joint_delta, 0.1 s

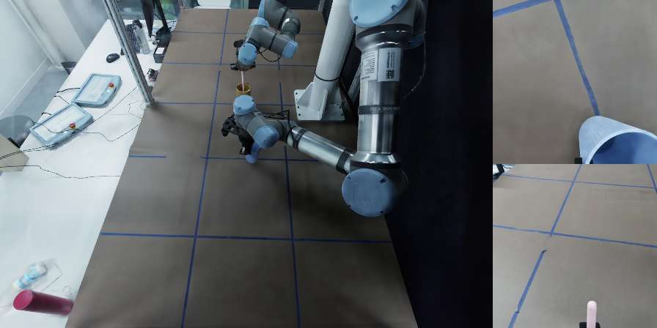R joints 24 -20 75 -143 84 149, 441 -61 202, 12 -69 -72, -99 -16 0, 7. L joints -49 -88 -112 -109 -129 -33, 396 445 129, -5 -11 -99, -36 -93 12, 5. Camera 393 1141 1032, 1 -57 -82, -100 -2 0

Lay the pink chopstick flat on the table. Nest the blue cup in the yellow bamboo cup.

R562430696471572435493 L490438435636494551495
